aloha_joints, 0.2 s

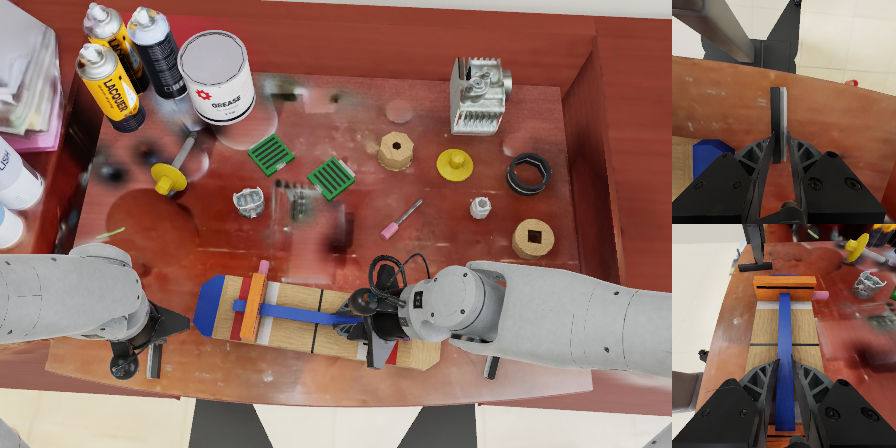R joints -157 47 126 -120 74 7 11, 321 0 44, 7 66 -75, 100 -10 0, 18. L joints 129 62 -84 -124 18 -17 -12, 281 281 15, 0 0 -100, -8 100 0, 17. Camera 103 -12 972, 38 2 -93, 6 -100 0
[2.246, 1.090, -1.466, -2.170, 0.316, -0.301, -0.213, 0.21, -2.736, 0.825, 2.194, -2.092, 1.298, 0.117, 0.194, 0.22]

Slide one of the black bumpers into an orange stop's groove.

[2.202, 1.095, -1.457, -2.183, 0.309, -0.327, -0.213, 0.00, -2.738, 0.827, 2.192, -2.091, 1.298, 0.119, 0.192, 0.00]
